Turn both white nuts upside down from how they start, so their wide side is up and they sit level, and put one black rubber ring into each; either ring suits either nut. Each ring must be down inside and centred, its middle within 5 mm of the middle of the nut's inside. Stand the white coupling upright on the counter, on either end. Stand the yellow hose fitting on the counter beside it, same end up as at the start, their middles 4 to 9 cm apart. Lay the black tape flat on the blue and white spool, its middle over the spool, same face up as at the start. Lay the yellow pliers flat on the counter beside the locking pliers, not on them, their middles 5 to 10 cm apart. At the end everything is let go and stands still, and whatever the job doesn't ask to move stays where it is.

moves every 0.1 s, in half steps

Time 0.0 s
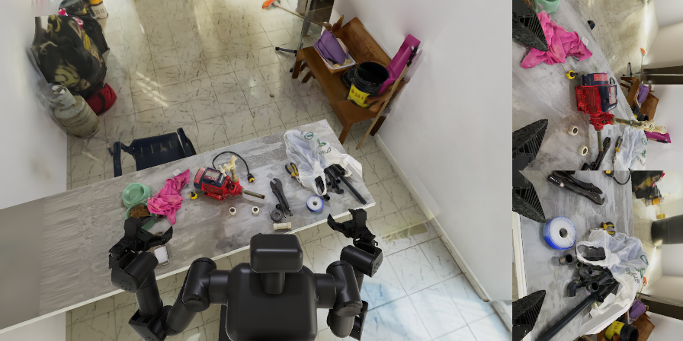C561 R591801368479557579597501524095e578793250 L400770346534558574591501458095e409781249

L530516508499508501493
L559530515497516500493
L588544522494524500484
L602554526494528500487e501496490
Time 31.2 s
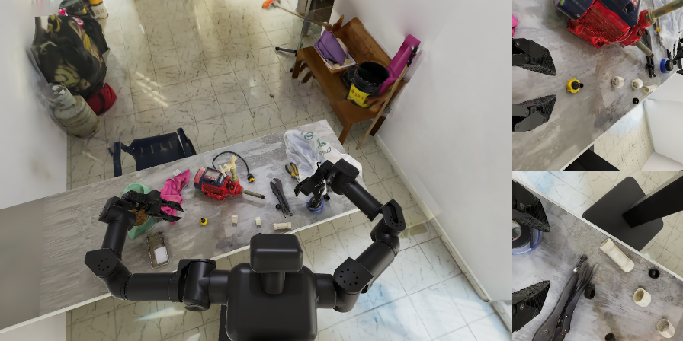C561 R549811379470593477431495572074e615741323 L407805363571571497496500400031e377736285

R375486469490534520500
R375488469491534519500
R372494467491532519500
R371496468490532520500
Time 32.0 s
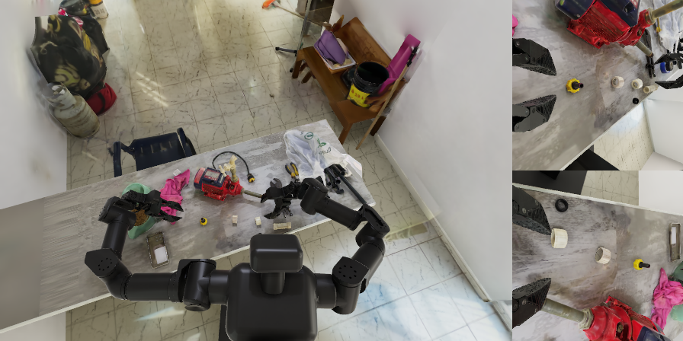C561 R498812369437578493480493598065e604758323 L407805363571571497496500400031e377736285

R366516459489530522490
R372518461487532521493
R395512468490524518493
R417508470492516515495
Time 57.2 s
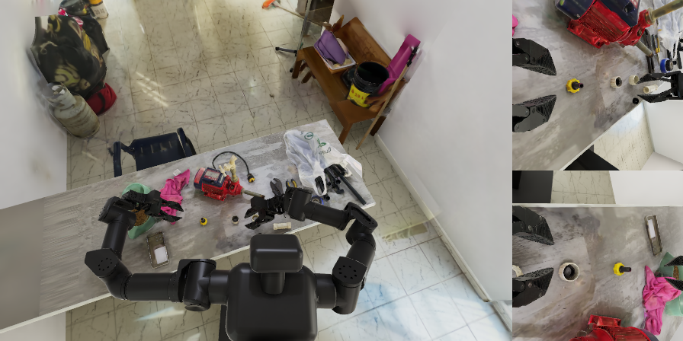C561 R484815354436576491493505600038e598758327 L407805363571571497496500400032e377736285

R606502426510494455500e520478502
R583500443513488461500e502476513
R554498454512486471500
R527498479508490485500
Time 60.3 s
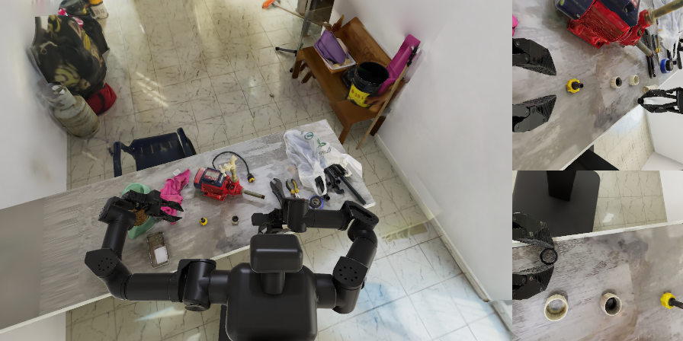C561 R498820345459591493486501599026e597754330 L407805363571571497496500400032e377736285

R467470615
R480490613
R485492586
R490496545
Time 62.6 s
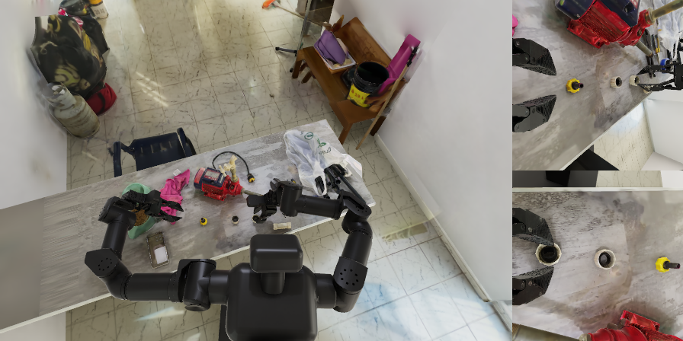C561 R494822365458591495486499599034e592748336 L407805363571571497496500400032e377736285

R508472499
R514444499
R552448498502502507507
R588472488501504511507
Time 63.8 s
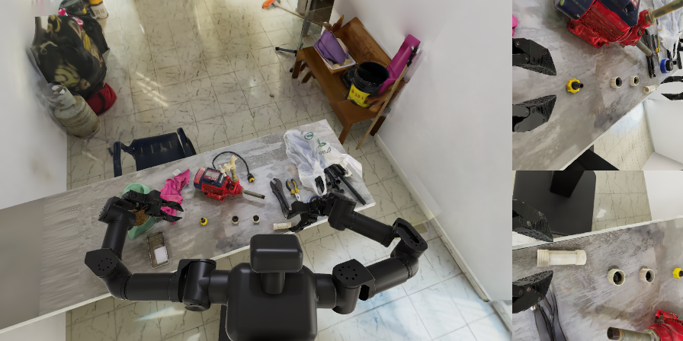C561 R534817354446584496492500600046e629741303 L407805363571571497496500400032e377736285

R499494504
R499494504
R500494506
R500494506
R500496503
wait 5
R484522500
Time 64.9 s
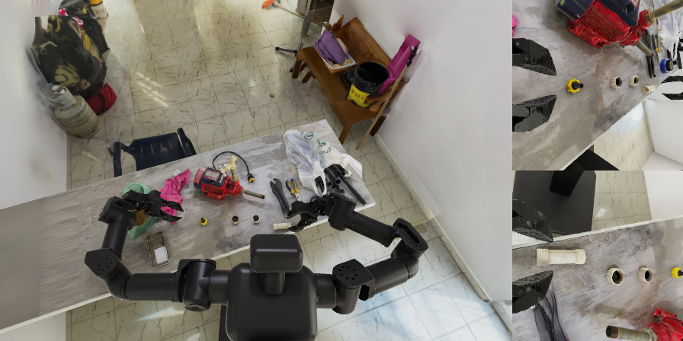C561 R533817355446584497492499600046e629741304 L407805363571571497496500400032e377736285

R469544499
R465552491
R471546490
R484528494497500500466
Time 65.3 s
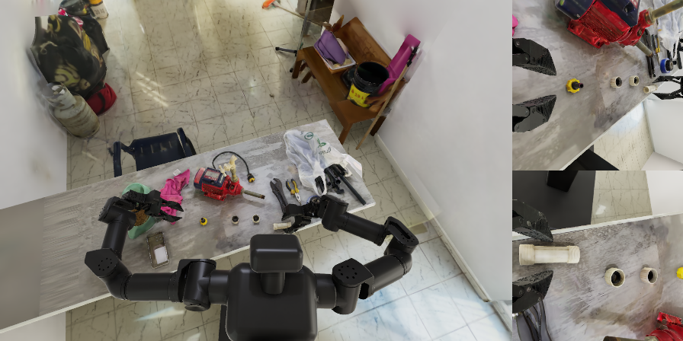C561 R527825355446584497492499600042e625746307 L407805363571571497496500400032e377736285

R495514493497500500466
R501504499497500500475
R501504499499500499486
R501504499500500500486
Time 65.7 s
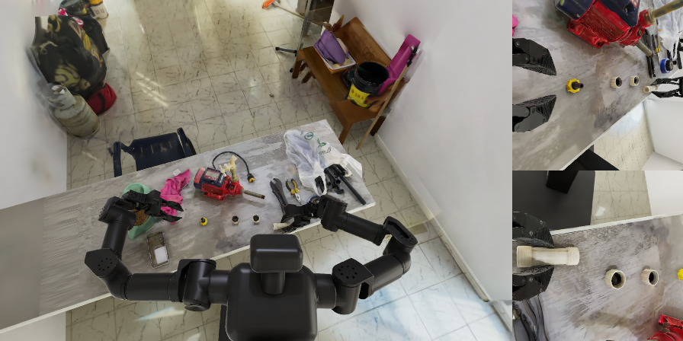C561 R527826355446584496492499600027e625746307 L407805363571571497496500400032e377736285

R501504499500500500486
R501504499
R501504499
R501504499
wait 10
R490476499508492499490
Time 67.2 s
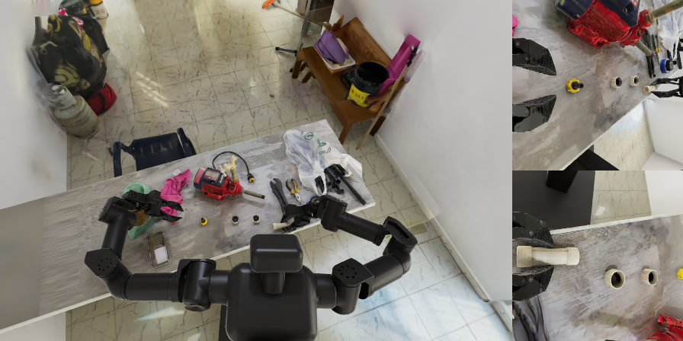C561 R527825354446584496491498600027e625746307 L407805363571571497496500400032e377736285

R479450500518482500490
R448454502543456503490
R427474504563436505490
R413488490564430503490
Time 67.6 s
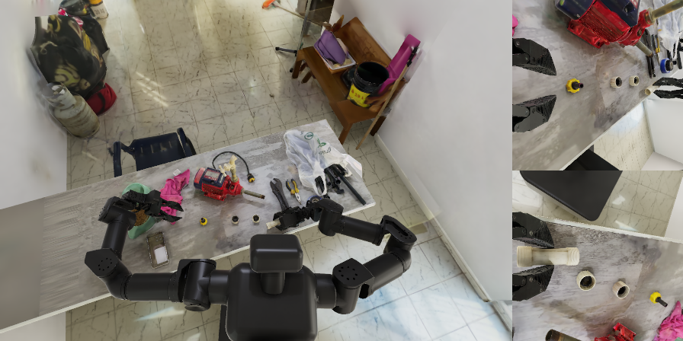C561 R516819356444583507459465584027e624746309 L407805363571571497496500400032e377736285

R414490491564430503490
R413488493565430505490e474522523
R418492499567432503490e472522526
R413494495564432503490
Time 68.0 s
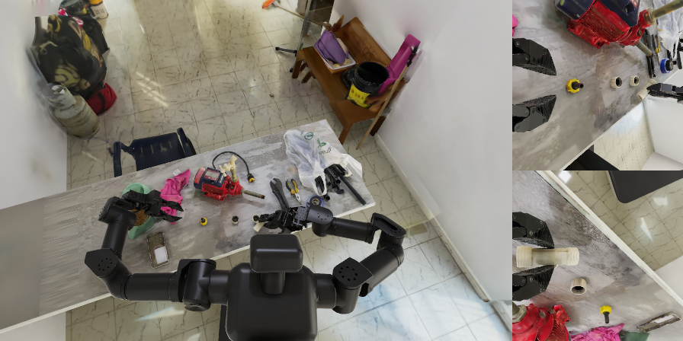C561 R498816356436575517430434527027e618749315 L407805363571571497496500400032e377736285

R411492498565432502490
R403490505569432500490
R395490504571432499490
R387490501572434497490
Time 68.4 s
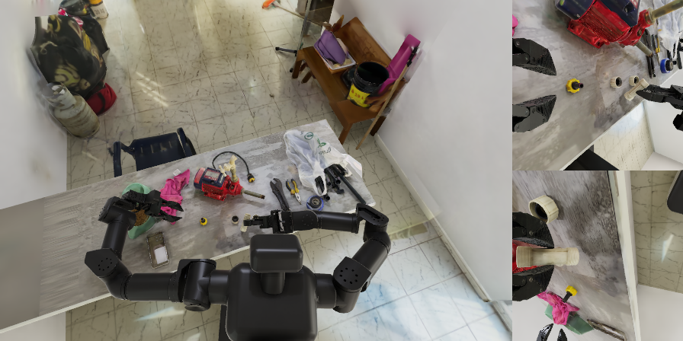C561 R478815357427565520434439457027e606750326 L407805363571571497496500400032e377736285

R383492503573436496490e410508559
R374492501573436496490e400506556
R368492504573436496490
R381494502568442496490
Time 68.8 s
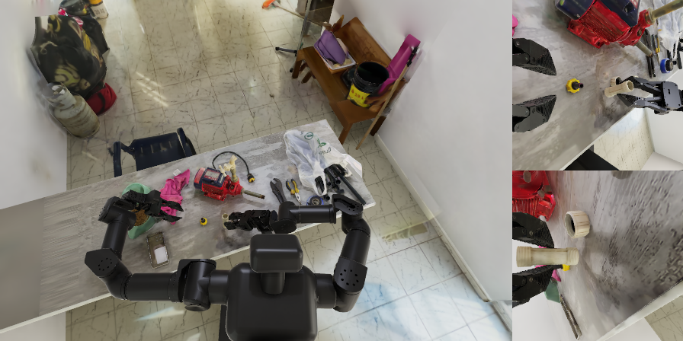C561 R453814358420557518465479409027e587750337 L407805363571571497496500400032e377736285

R397498502559450496490
R442516499534472498490
R477530499511490499490
R497528497501498499522
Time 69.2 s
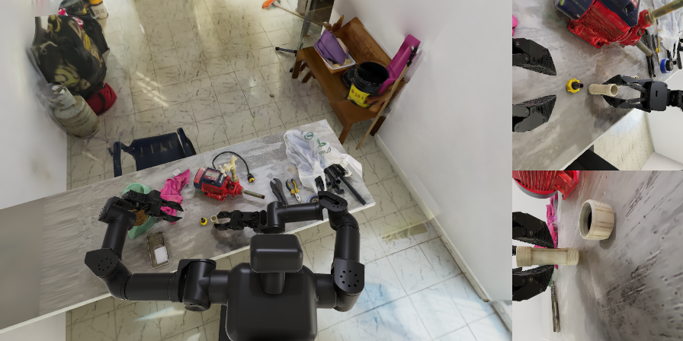C561 R443817358417554515482500402029e576749340 L407805363571571497496500400032e377736285

R500510497500500497522
R499500499500500500518
R499498501500500500507e503508497
hold
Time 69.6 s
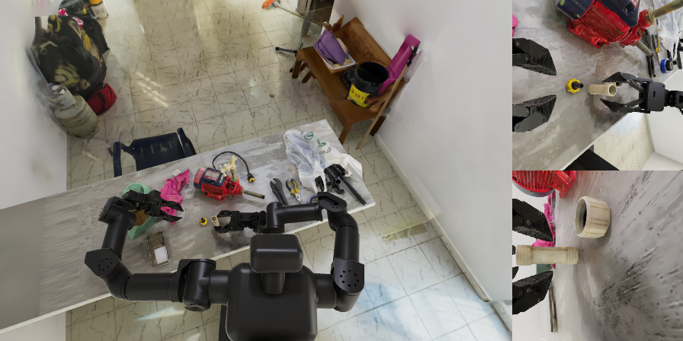C561 R443818358418555515482500402047e576750340 L407805363571571497496500400032e377736285

hold
hold
hold
hold
hold
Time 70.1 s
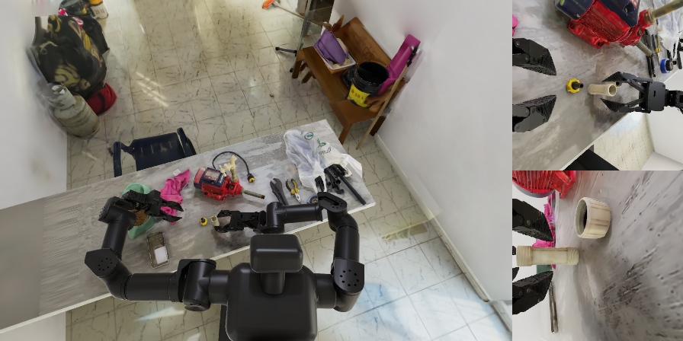C561 R443818358418555515481500402047e577750340 L407805363571571497496500400032e377736285

hold
hold
R526480491
R553458485
R552424477
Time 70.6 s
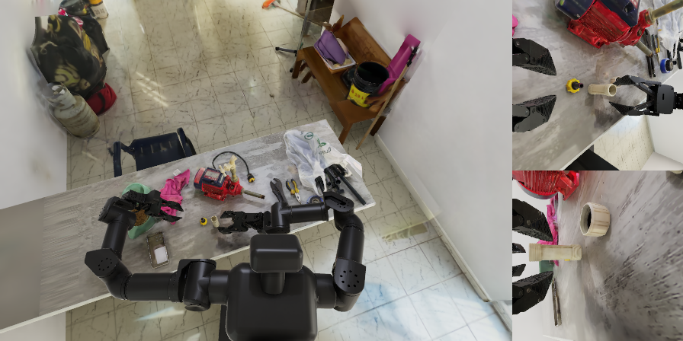C561 R449813355418555515481499402047e582747340 L407805363571571497496500400032e377736285

R542402468
R525410466
R518432476
R509464487
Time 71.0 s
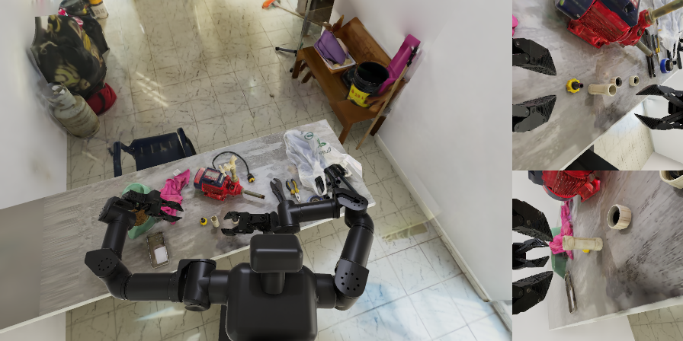C561 R454798349418555515481499402047e590740340 L407805363571571497496500400032e377736285

R501484499
hold
hold
hold
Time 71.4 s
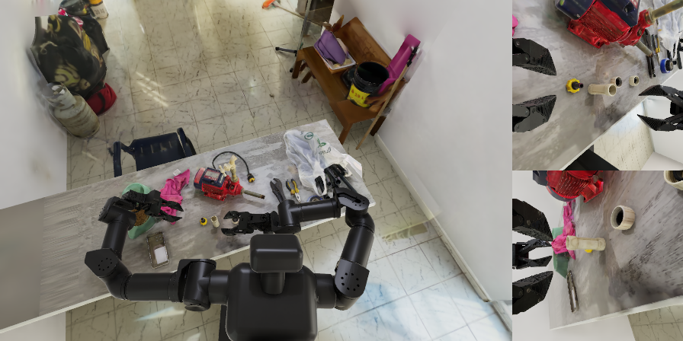C561 R454797349418555515481500402047e590739340 L407805363571571497496500400032e377736285

hold
hold
hold
hold
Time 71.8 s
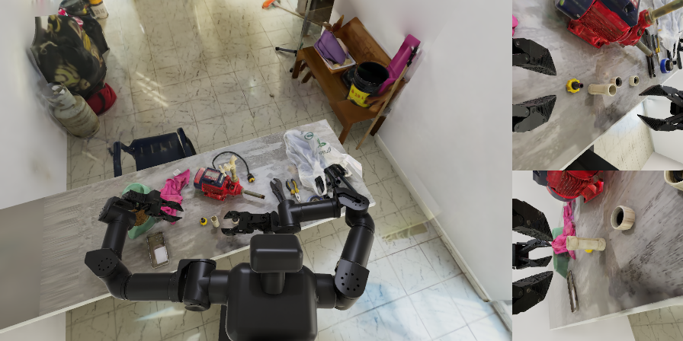C561 R454797349418555515481500402047e590739340 L407805363571571497496500400032e377736285

hold
hold
hold
hold
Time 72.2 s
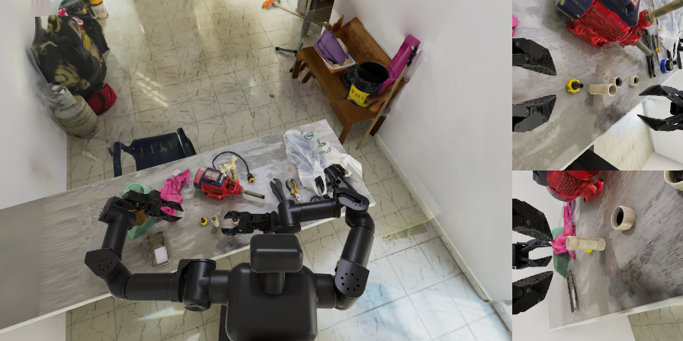C561 R454797349418555515481500402047e590739340 L407805363571571497496500400032e377736285

done
